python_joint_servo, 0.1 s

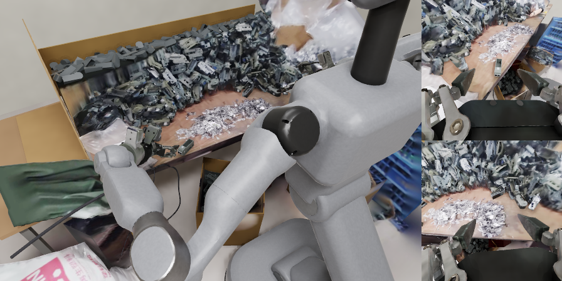R joints -111 -12 51 142 103 2 48, 424 -207 169, 76 16 -63, 16 -99 -6, 88. L joints 97 -25 -57 -99 -42 4 57, 403 352 127, 51 -69 -52, -81 -58 -3, 88. Camera -291 553 853, 61 -34 -71, -48 -88 0
right.servo_j([-1.932, -0.205, 0.895, 2.480, 1.798, 0.037, 0.832])
right.gripper.move(0.088)
left.servo_j([1.697, -0.435, -0.993, -1.728, -0.728, 0.071, 0.992])
left.gripper.move(0.088)

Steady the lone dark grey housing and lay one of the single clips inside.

right.servo_j([-2.084, -0.512, 1.056, 2.447, 2.008, 0.206, 0.924])
left.servo_j([1.609, -0.349, -0.855, -1.655, -0.748, 0.014, 1.026])
